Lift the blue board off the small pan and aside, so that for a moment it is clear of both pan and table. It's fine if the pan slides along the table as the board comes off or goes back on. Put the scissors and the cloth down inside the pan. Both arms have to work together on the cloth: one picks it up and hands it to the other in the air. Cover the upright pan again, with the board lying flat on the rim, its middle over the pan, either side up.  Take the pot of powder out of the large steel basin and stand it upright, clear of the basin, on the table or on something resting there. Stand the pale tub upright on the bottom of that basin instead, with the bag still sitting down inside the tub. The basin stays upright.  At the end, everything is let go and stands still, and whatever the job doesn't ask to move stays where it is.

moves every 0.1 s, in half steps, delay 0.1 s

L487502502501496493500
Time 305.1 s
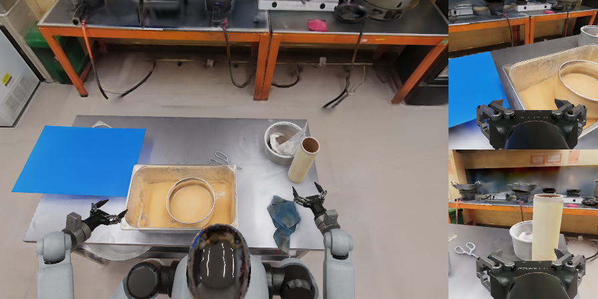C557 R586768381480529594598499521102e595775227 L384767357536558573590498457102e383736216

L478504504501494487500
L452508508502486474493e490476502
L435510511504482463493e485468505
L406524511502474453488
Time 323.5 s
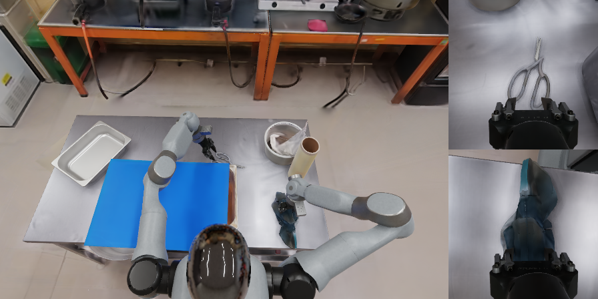C557 R578818366502600505401502489041e623686315 L488818444540591493486498401053e437723364

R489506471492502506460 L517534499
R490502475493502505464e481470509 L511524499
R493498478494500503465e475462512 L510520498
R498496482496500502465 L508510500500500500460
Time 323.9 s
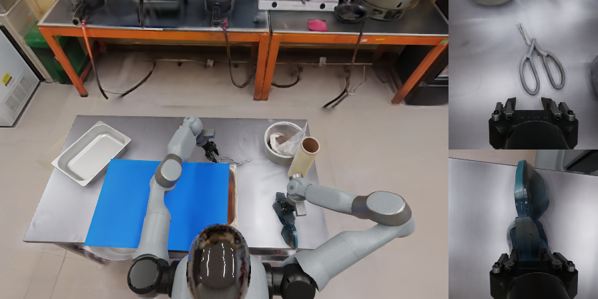C557 R577818364499600503401500490034e622684315 L489822445540591493487499401053e440727364

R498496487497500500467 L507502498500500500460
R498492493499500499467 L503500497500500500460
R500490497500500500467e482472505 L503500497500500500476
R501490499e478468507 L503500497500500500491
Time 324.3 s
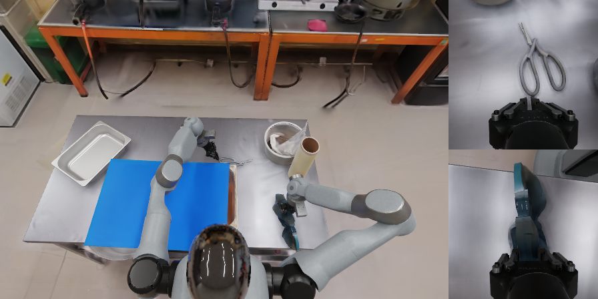C557 R577816362499600501401499490034e620680315 L490823445540591494487499401000e441727364

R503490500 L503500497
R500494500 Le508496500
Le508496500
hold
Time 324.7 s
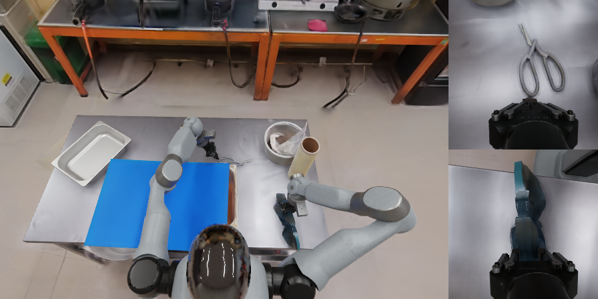C557 R577815362499600502401499490034e618677316 L489823445540591494487499401000e441726364

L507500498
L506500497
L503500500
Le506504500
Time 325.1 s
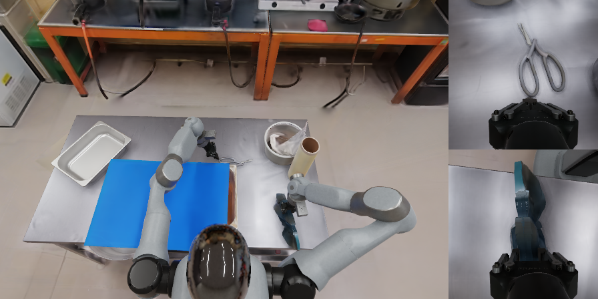C557 R577815362499600501401499490034e618677316 L490823444540591494487499401000e441726364

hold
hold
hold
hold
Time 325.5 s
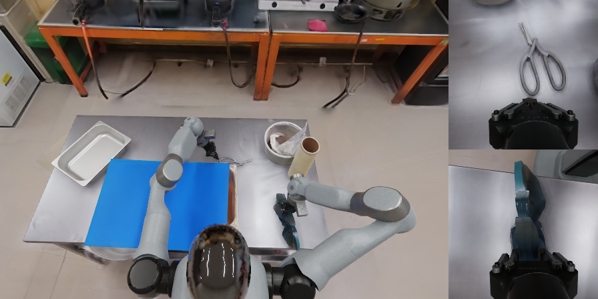C557 R577815362499600501401499490034e618677316 L490823445540591494487499401000e440725364

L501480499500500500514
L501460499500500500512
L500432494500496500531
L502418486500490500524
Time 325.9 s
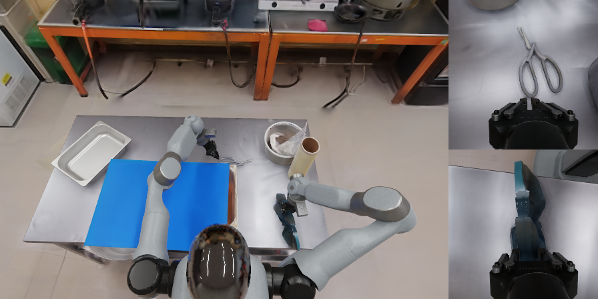C557 R577815362499600501401499490034e618677316 L490815444540592494489499401017e435718364

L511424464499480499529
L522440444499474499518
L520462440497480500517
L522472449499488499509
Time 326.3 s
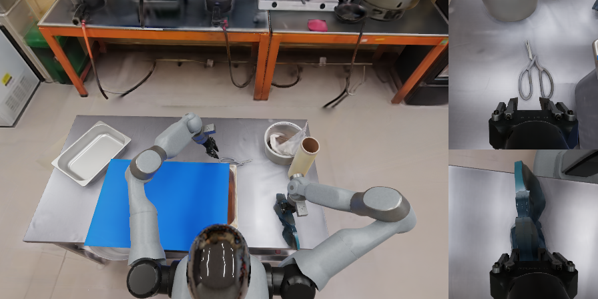C557 R577815362499600501401499490034e618677316 L492802437540592502508499400050e422702361

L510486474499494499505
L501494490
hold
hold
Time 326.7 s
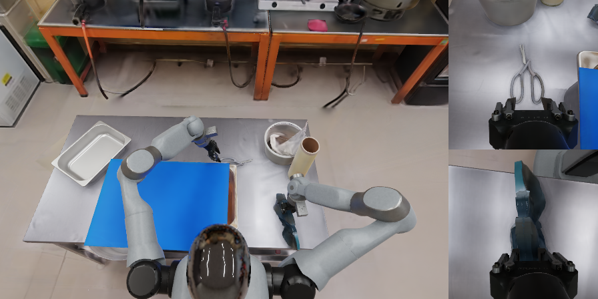C557 R577815362499600501401499490034e618677316 L493801434541591502509499400053e419701361

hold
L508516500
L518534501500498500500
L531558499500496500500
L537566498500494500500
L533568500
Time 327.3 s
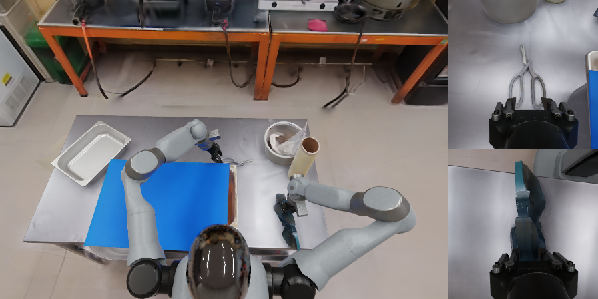C557 R577815362499600501401499490034e618677316 L498811434541591503512498401053e422705362

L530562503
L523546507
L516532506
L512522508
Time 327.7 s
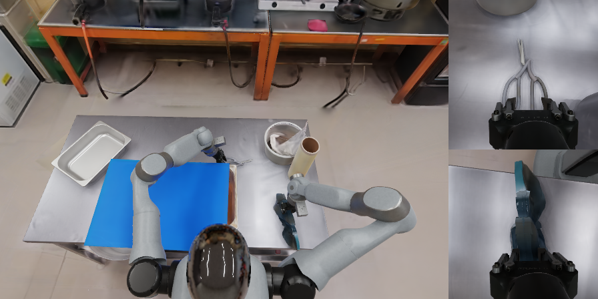C557 R577815362499600501401499490034e618677316 L503821434540591503512498401053e427712364

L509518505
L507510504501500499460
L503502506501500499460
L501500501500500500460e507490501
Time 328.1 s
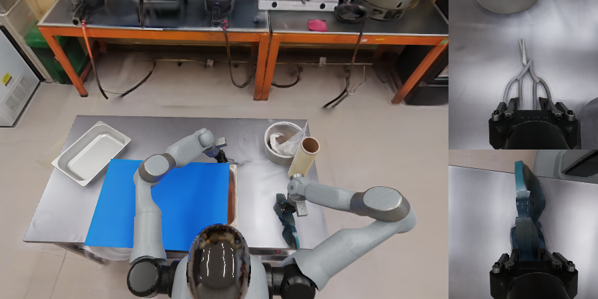C557 R577815362499600501401499490034e618677316 L504823435541591504512498401038e428713364

L500500500501500501463e508488500
L499500501501500501463
L500500500500500500463
L500500500
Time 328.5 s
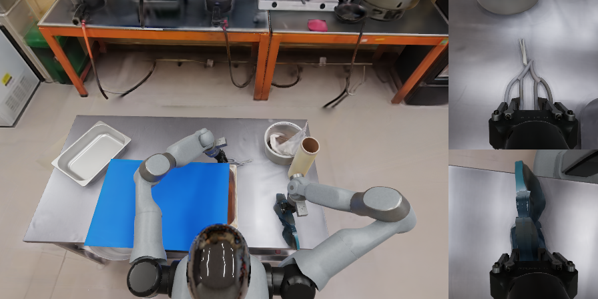C557 R577815362499600501401499490034e618677316 L504823434541591504512498401038e429712364

hold
hold
hold
hold
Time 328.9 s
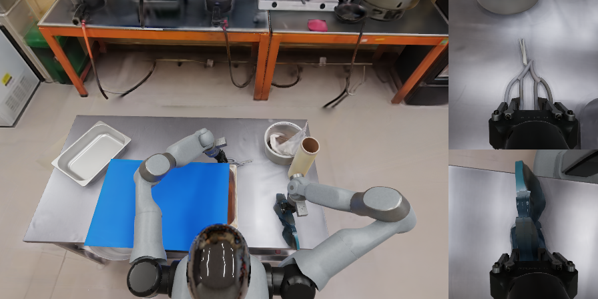C557 R577815362499600501401499490034e618677316 L504823435541591504513498401038e429712364

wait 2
L502476504
L502454507
L503420514
Re478478512 L502404515
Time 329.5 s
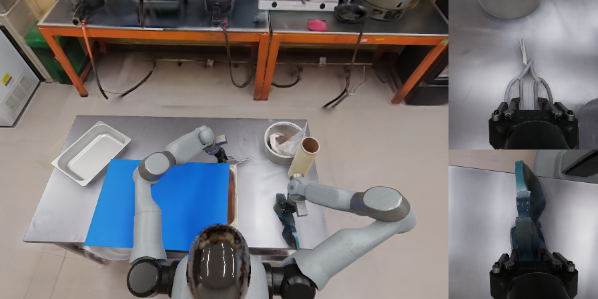C557 R577815362499600501401499490034e617676316 L504815436540592504513498401038e428707363

Re472474515 L498386517503490497490
R504500501 L494382516501482496490
L490378508501476493490
L492374503502470491490
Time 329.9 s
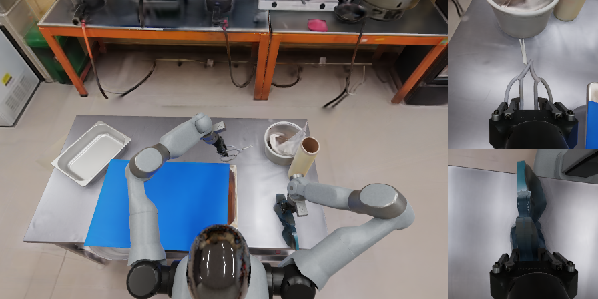C557 R577815362499600501401499490034e614673318 L502787440542590512528499404038e422692359

Re474476514 L479372500505466491490
Re470474516 L476374497505466491490e464396448
R504498501 L447398495504468496490e477384439
L412420504507470504490
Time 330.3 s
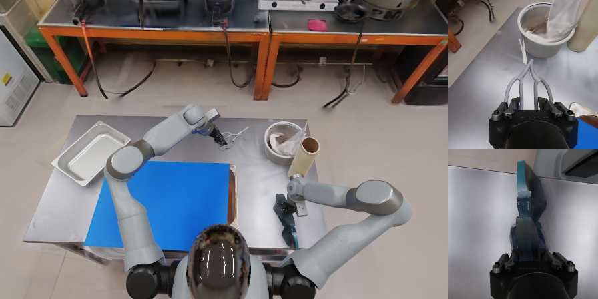C557 R577815362499600501401499490034e612671319 L494763441542587526552501414038e411677349

L378458503509472505490
Re475480512 L363478505510476507490
Re474478514 L357496499506478508490e445468444
L360496502506480508490e457470447
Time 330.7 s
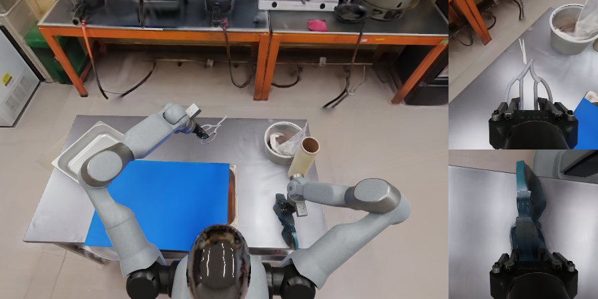C557 R577815362499600501401499490034e610670320 L465758442531587539566509425038e401667337

L356496507509480508490
L352500508509480508490
Re479484511 L356498507509480508490
Re475482512 L356496509509480508490e471486457
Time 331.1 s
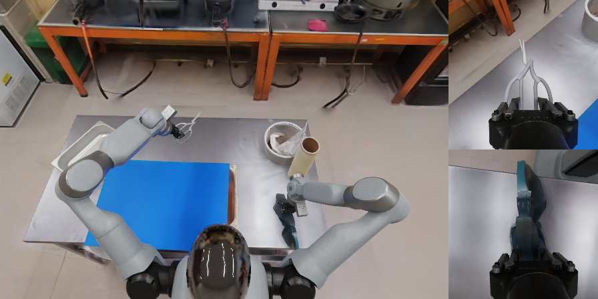C557 R577815362499600501400499490034e609668320 L438757444520586547574518436038e393665329

R503482500 L356496512509480508490e483482463
R500466500 L353496515510478509490
R494438503501504501490 L351494518510478509490
R490418505500508503490 L349496520509478508490
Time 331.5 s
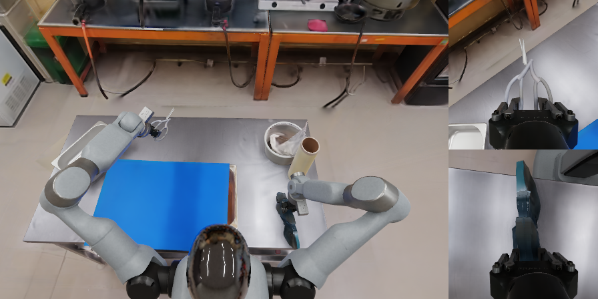C557 R576809361499600501400499492034e606662316 L408756447507583555582527449038e387664322

R486396512502510504490e461426445 L352496519509480508490e490500488
R485386516502512504490e449422440 L351498515510480509490e497498492
R477382525504516504490 L353506507508484512490
R468384533505520507490 L357514499506488511490
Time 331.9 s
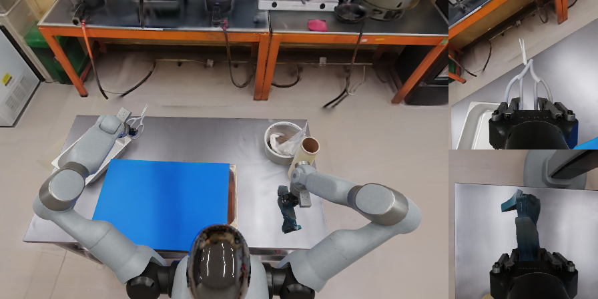C557 R572787363494600500400494501034e599650306 L378756450493579561585536462038e384666319

R454392545505526510490 L359528491503490511490
R442398558506532511490 L365536482502492513490
R432406565509536511490 L374542475499498513490
R427410571510538512490 L377548469498500514490e482524499
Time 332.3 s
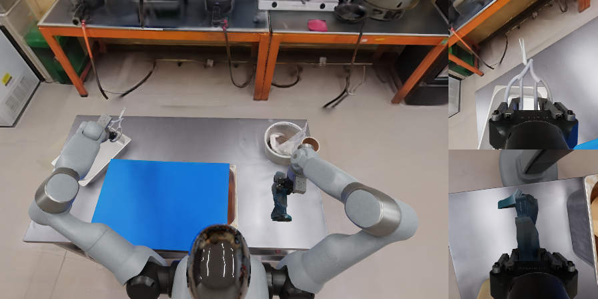C557 R556764373483598506406482527034e585640300 L348764446483577561582546465038e378671318

R424420574509538511490e456482498 L380554466498500514490
R421428577509536511490e479494505 L384556461496502516490
R404438578511532515490 L386560458495504514490
R404450578510532512490 L389558461495504514490
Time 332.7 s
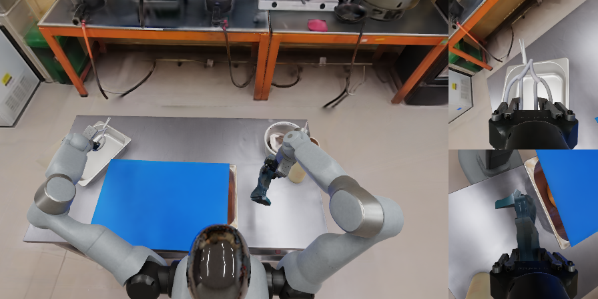C557 R540751386476596515417472547034e577637301 L328774440477576560576553462038e375677318

R402464581510530509490e483508539 L402570470498502511490e473556505
R400474582510528509490e504520552 L420582481499500510490e475566512
R386482580509524514490 L449590494
R390488581510524509490 L468588506500500503490
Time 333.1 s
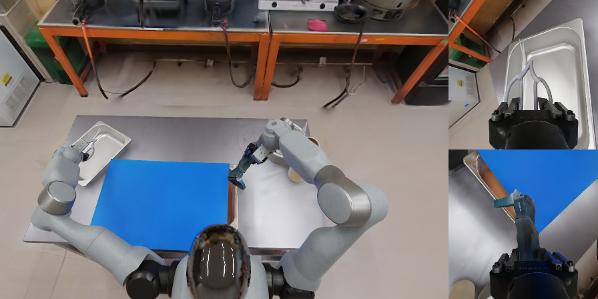C557 R519745401472592526431462562034e572639309 L312791435472575559572557461038e371689322

R390492581512524508490e473526568 L479588511
R392492583513524506490e485536576 L482588511
R394492571509520511490 L491572513
R405494565509518508490 L492556512
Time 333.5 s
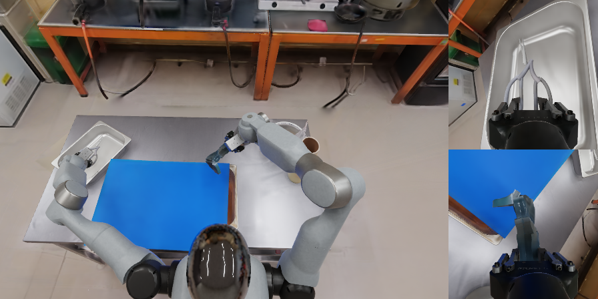C557 R497743416472589537445454570034e566644321 L310809437472576559572557460038e373701329

R433496553507514504490e480532549 L493538507
R452498538506510503490e504534547 L496526504
R474500520502506504490 L497510503
R490502508
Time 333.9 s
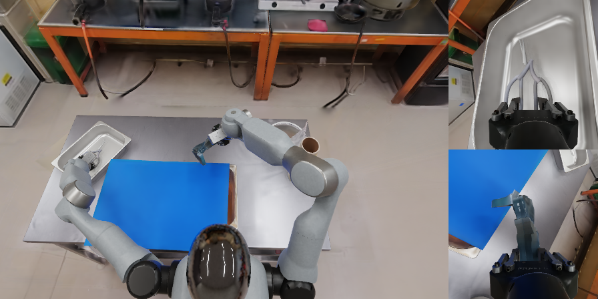C557 R487742423473587541452450572034e563648329 L309815438472575559571558461038e374706332

R499502507
R500504506
R500504506
R499504504
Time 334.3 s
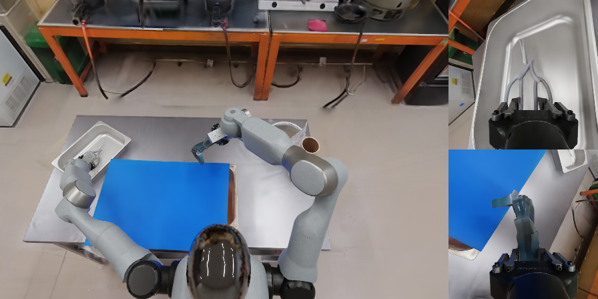C557 R487742423473587542452450572034e562649329 L309815438472575559571558461038e374707332

hold
hold
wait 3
L500500500500500500519
L500500500500500500519
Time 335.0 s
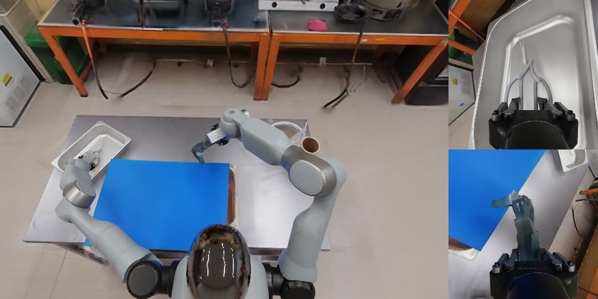C557 R487742423473587542452450572034e562649329 L309815438472575560571558461045e374706332

L501498499500500500516
L501498499499500501505
L506480487
L510464477
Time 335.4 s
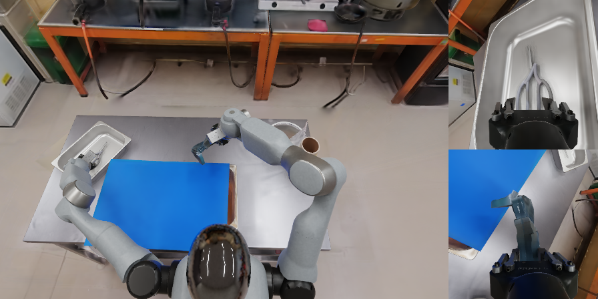C557 R487742423473587542452450572034e562649329 L310813438471575559571559460055e373703330

L514436470500502497500
L519422461
L520396469500506497500
L522382476500512497500
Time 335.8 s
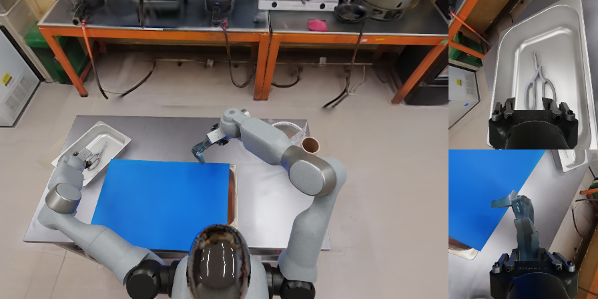C557 R487742423473587542452450572034e562649329 L312792432474575561569558458055e369689317

L519372479501514499500e481444417
L523374478501514499500e483454417
L553392478503514494500
L577406475503516494500
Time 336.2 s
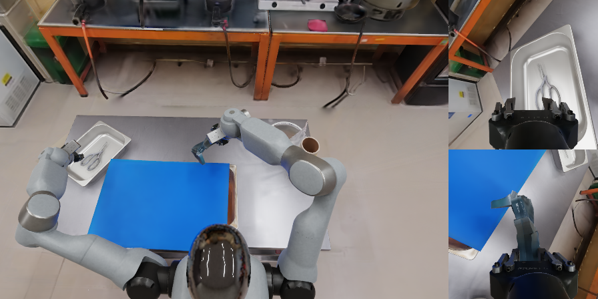C557 R487742423473587542452450572034e562649329 L317769428480574564566558452055e367679303

L611436471502518491506
L627454470504516490506
L639470467502516489508e495484428
L639472470504518490505e495490431
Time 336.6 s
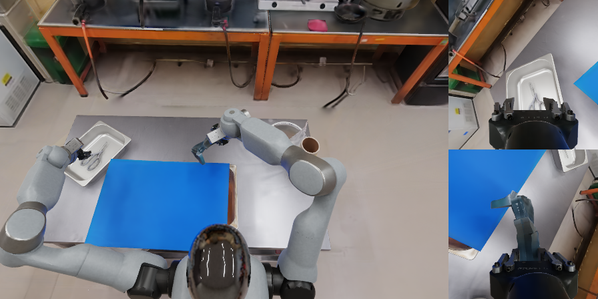C557 R487742423473587542452450572034e562649329 L340756423491573567563556447062e368671289

L643474471505518488507
L640474468504516490505
L639468470504518490506
L637470468504518490500
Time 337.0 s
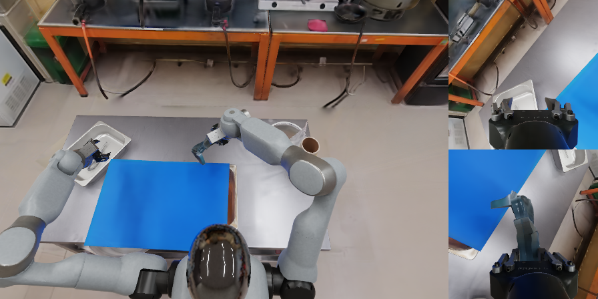C557 R487742423473587542452450572034e562649329 L370748417507570571560554441070e368668277

L637472468504516490506
L637470468504516490505e497508465
L640468468504518490507e494514468
L642468469505518488505
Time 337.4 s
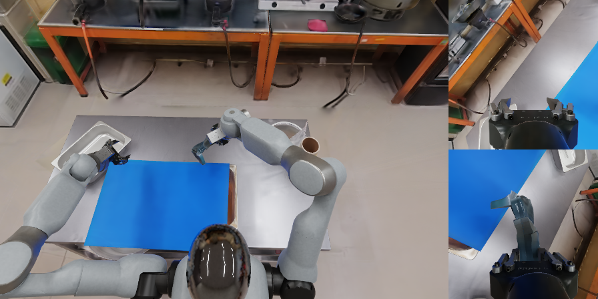C557 R487742423473587542452450572034e562649329 L394742412518568572558552437076e369667271

L639468470505516491507
L637468468505516491505
L639468467505518491506
L636468467505518491500
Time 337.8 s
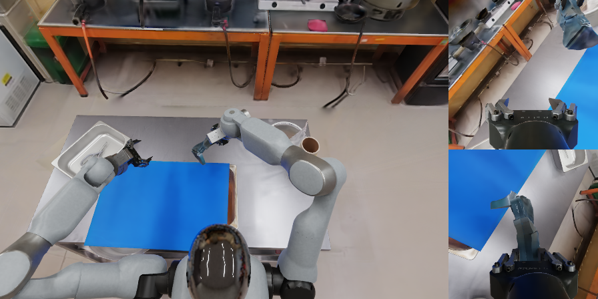C557 R487742423473587542452450572034e562649329 L424734406532562572554550432084e368669270

L637468468504518490506
L636470467504518490505
L629472471505516491506
L626476474504516493500
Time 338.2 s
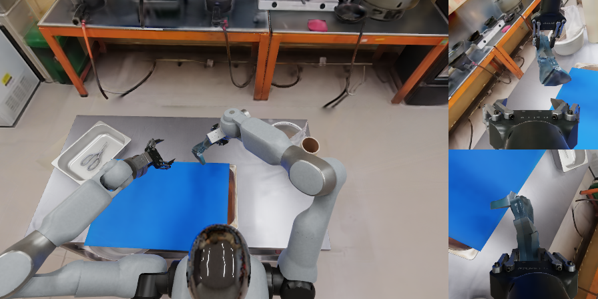C557 R487742423473587542452450572034e562649329 L451727401544557569550549428091e369667276

L609498496503512494500
L590518520503508497500
L568540538
L552546553
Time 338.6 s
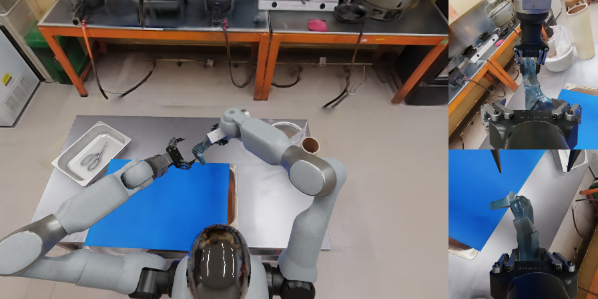C557 R487742423473587542452450572034e562649329 L468730404549554568547549427092e373663288

L539546558
L536542555
L529534545e526502570
L524528539e520508556
